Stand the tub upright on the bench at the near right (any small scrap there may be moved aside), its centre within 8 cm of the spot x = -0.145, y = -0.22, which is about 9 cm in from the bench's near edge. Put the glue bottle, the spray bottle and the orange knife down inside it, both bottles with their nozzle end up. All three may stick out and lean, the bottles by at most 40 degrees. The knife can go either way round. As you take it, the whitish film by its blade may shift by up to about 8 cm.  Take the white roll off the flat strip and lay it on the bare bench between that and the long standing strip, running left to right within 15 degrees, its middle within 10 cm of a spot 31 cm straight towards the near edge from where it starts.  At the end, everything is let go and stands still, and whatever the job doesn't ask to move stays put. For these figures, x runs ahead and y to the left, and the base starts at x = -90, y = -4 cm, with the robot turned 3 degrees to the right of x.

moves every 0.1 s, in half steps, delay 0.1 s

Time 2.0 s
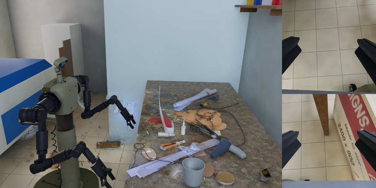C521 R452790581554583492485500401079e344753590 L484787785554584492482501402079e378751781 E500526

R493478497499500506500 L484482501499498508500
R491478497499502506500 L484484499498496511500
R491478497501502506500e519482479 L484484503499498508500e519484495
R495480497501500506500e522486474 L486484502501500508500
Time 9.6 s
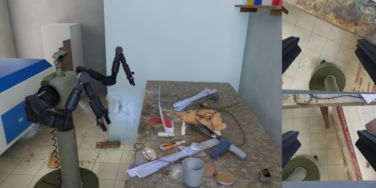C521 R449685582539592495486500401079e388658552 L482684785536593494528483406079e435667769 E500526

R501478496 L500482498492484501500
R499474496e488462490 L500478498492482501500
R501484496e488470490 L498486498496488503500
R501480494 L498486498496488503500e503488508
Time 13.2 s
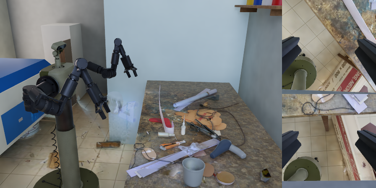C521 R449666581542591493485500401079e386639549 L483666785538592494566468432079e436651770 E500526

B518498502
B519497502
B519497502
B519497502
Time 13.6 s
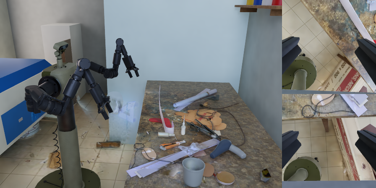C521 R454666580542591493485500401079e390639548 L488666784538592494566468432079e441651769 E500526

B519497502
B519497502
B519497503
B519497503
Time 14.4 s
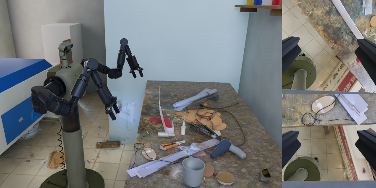C521 R465666579542591494486500401079e401639546 L497666782538592494566468432079e450651767 E500526

B518497503
B518497503
B519497503
B519497502
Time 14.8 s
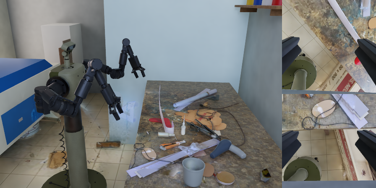C521 R470666578542591494487500401079e407639545 L501666782538592494567468433079e454651767 E500526

B519497502
B519497502
B519497503
B519497503
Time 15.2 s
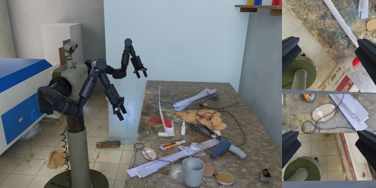C521 R475666577542591494487500401079e412639544 L506666781538592495567468433079e459651766 E500526

B519497502
B519497502
B519497502
B519497503
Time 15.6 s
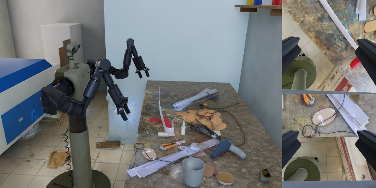C521 R481666577542591494487500401079e418639543 L510666781538592495567468433079e463651765 E500526

B519497503
B519497503
B519497503
B519498502
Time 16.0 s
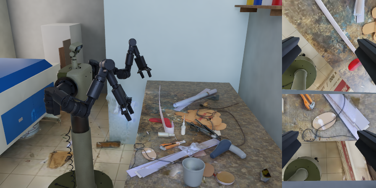C521 R486666576542591495488500401079e424639542 L515666780539592495568468434079e468651765 E500526

B519498502
B519498503
B519497503
B519497503
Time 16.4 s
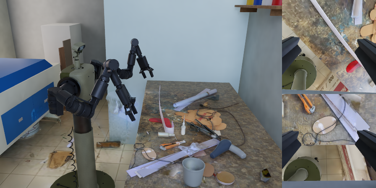C521 R492666576542591495488500401079e429639541 L519666780539592495568468434079e473651764 E500526

B519497502
B519497502
B519497502
B519497503
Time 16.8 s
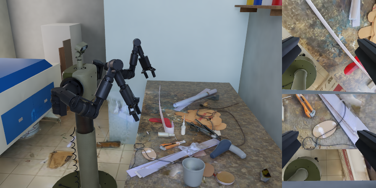C521 R497666575542591495489500401079e435639540 L524666780539592495568468434079e477651763 E500526

B519497503
B519497502
B519497502
B518497503
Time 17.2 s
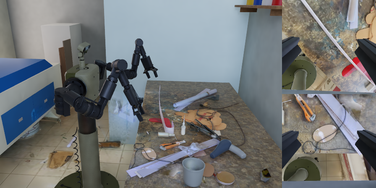C521 R503666575542591495489500401079e441639540 L528666779539592495569468435079e482651763 E500526

B518497503
B519497503
B519497503
B519497502
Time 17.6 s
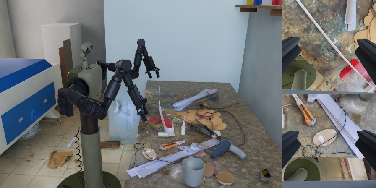C521 R508666574542591495490500401079e446639539 L533666779539592496569468435079e486651762 E500526

B519497502
B519497502
B519497503
B519497503
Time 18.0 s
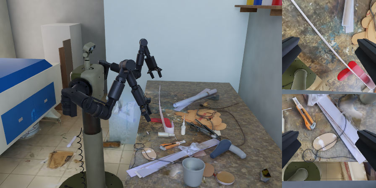C521 R514666574542591496490500400079e452639538 L537666778539592496569468435079e491651761 E500526

B519498503
B519498502
B519497502
B519497502
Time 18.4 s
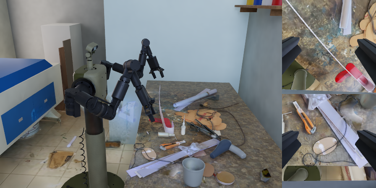C521 R519666573542591496491500400079e457639537 L542666778539592496569468436079e496651761 E500526

B519497503
B519497503
B519497503
B519497503
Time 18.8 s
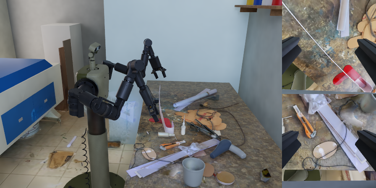C521 R525666573542591496491500400079e463639536 L546666778539592496570468436079e500651760 E500526

B519497502
B519497502
B519497502
B519497503
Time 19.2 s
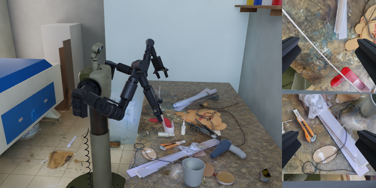C521 R530666572542591496492500400079e469639536 L551666777539592496570468436079e505651760 E500526

B519497503
B519497502
B518498502
B518498503
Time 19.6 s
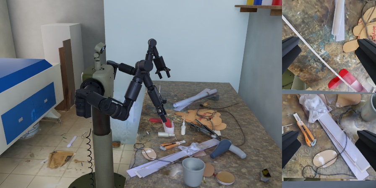C521 R536666572542591496492500400079e474639535 L556666777539592497570468436079e509651759 E500526

B518497503
B519497503
B519497502
B519497502
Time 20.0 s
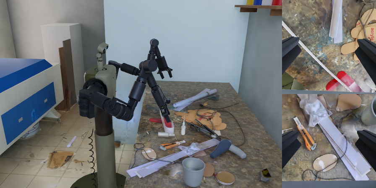C521 R541666572542591497493500400079e480639534 L560666777539592497571468437079e514651759 E500526

B519497502
B519497503
B519497503
B519497503
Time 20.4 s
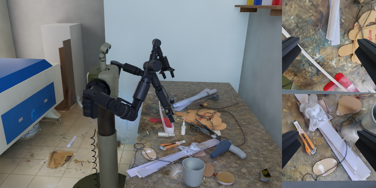C521 R547666571542591497493500400079e486639534 L564666777539592497571468437079e519651758 E500526

B519497503
B519497503
B519497502
B519497502
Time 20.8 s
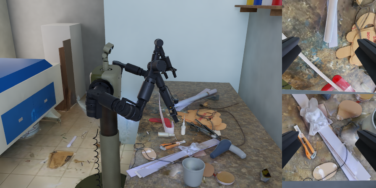C521 R552666571542591497494500400079e491639533 L569666776539592497571468438079e523651758 E500526

B519497502
B519498503
B519498503
B519497503
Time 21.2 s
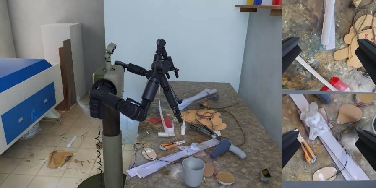C521 R558666571542591497494500400079e497639533 L574666776539592497572468438079e528651758 E500526

B519497502
B519497502
B519497502
B519497503
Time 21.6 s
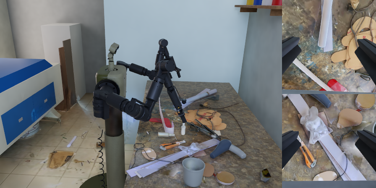C521 R563666570542591497494500400079e503639532 L578666776539592497572468438079e532651757 E500526

B519497503
B519497503
B518498503
B518498502
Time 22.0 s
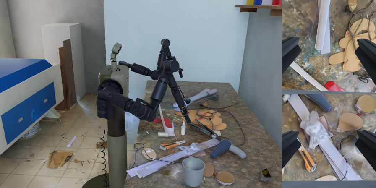C521 R569666570542591498495500400079e508639532 L583666776539592498572468439079e537651757 E500526

B513498502
B509498501
hold
hold
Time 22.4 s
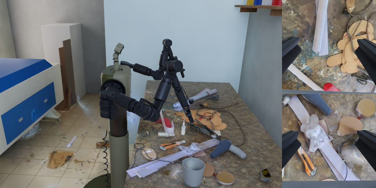C521 R572666570542591498495500400079e512639531 L586666776539592498572468439079e540651757 E500526

hold
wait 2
R503506484500504502500e491498490
R505528442504516506500e468500464
R501554388509528512500e434502436
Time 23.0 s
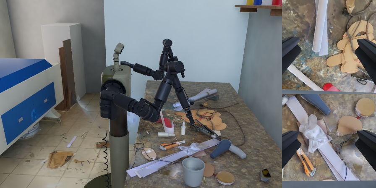C521 R573669565541591497490501400079e507639527 L585666776539592498572468439079e540651757 E500526

R493572340511540513500e405500417
R475586307515550511500e383502416
R455588292515554509500e372502423
R439580299512554507500e377498440
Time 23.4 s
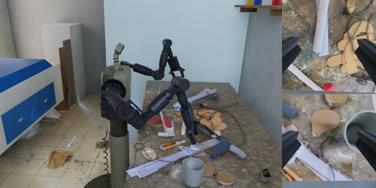C521 R569687527530595494457508410079e488640512 L585666777539592498573468439079e540651757 E500526

R435566339510544503500e398500461
R455538400506528500500e435500477
R480512463502510500500e474498493
R496502494
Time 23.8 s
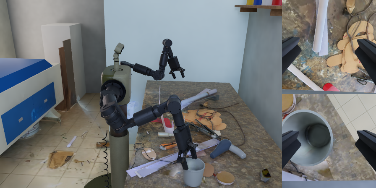C521 R558696502527596492437511423079e471640505 L586666776539592498572468439079e540651757 E500526

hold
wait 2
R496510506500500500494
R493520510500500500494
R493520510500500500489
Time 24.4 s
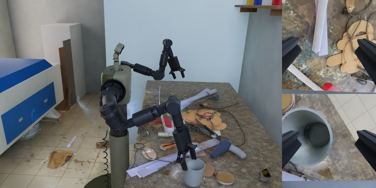C521 R558698504528596493438512422074e470640505 L586666776539592498572468439079e540651756 E500526

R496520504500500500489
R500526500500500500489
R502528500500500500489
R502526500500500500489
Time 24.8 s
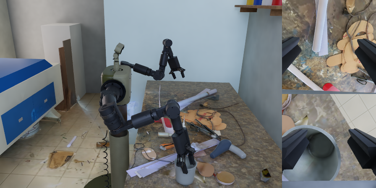C521 R558703505528596493438512422057e468641504 L586666776539592498572468439079e540651756 E500526

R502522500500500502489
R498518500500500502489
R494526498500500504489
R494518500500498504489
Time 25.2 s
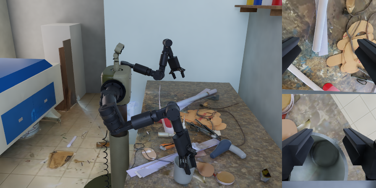C521 R561703505531595493437515424044e468641504 L586666776539592498572468439079e540651757 E500526

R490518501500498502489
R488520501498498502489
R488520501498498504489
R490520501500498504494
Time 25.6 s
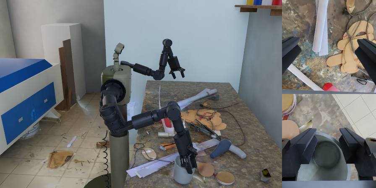C521 R561703504531595493438515423031e468641504 L586666776539592498572468439079e540651756 E500526

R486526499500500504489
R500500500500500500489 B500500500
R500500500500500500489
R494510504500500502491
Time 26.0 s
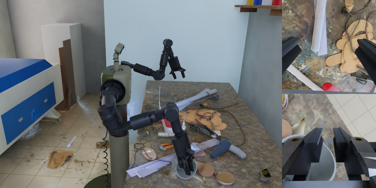C521 R559705503529595492437513424013e466641504 L586666775539592498572468438079e541651756 E500526

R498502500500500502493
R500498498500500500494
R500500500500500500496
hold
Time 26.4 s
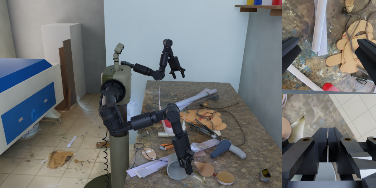C521 R558706503528596493437513423000e467642504 L586666775539592498572468438079e540651756 E500526

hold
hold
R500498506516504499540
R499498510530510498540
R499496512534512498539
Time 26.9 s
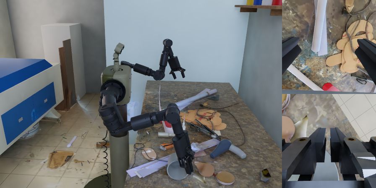C521 R559705505529596502435521427027e467642504 L586666775539592498572468438079e540651756 E500526

R499496510534512498519
R501498512534512498506
R499498510532512498500
R498498506520506501500
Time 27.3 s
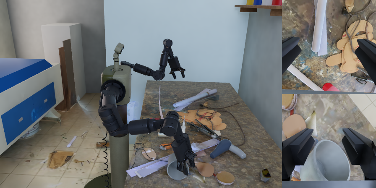C521 R559704507532592524429539441045e466643504 L586666775539592498572468438079e541651756 E500526

R500498506518506501500
R501498508524508498500
R499498508522506499500
R498498506520508499500
